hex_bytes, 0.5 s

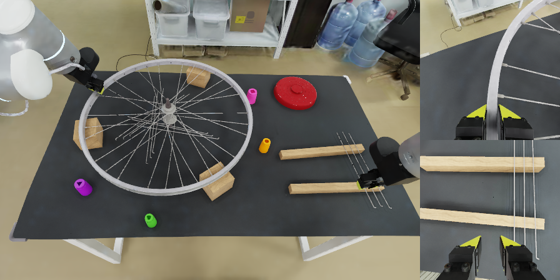R 464 621 278, -3 99 12, 99 1 14, 25. L -380 639 642, 13 94 32, 93 0 -38, 14. Camera 722, 3 83 56, 100 -4 0

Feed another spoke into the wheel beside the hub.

72A9368937F97F4830B30800800800800800800FFF
